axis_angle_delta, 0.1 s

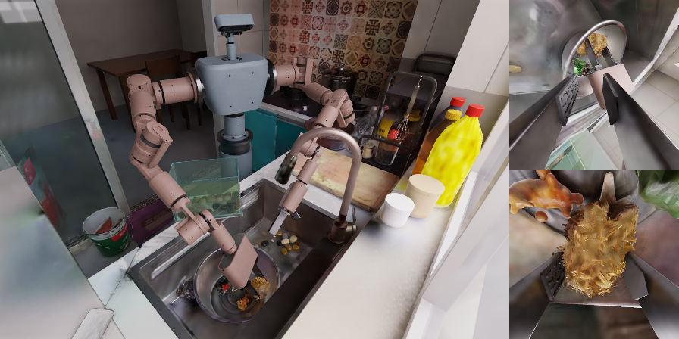R 655 -212 -136, 39 35 -85, -70 71 -3, 57. L 561 -105 3, 26 -72 -65, 66 -36 66, 30. Camera 1101 -463 706, -73 38 -56, 46 89 0

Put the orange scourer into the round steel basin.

right position: 0.1 0.0 0.0; rotation: 0.09 -0.94 -0.32 0.5; gripper: 7.5
left position: 0.0 0.0 0.0; gripper: 2.9
